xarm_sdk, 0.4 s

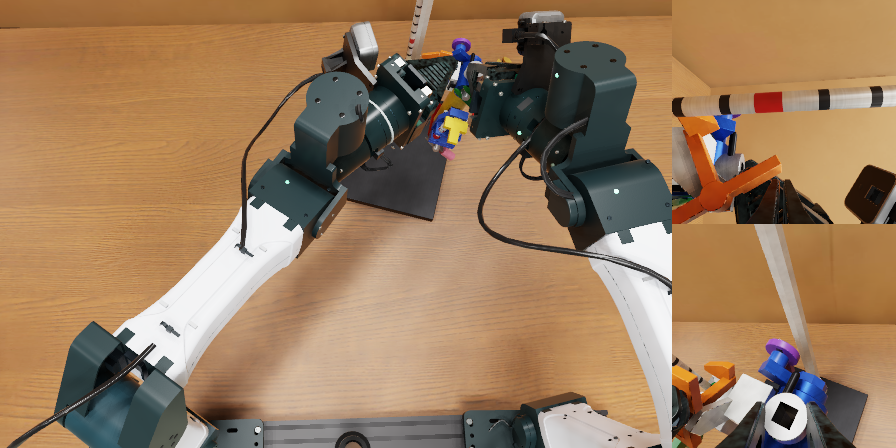R 413 -142 351, 84 30 -46, 21 -95 -24, 22. L 405 -97 375, 63 -78 -5, -4 -9 99, 3. Camera 34 43 928, 32 -1 -95, -3 -100 0
right.set_servo_cartesian([413.1, -142.0, 350.9, -152.8, -58.7, -11.3])
right.set_gripper_position(203)
left.set_servo_cartesian([405.3, -97.0, 375.0, 92.8, -5.2, 38.6])
left.set_gripper_position(31)

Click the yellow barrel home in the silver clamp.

right.set_servo_cartesian([416.4, -131.5, 353.1, -161.7, -58.5, -3.5])
right.set_gripper_position(0)
left.set_servo_cartesian([410.5, -81.7, 364.1, 92.2, -0.6, 39.9])
left.set_gripper_position(30)
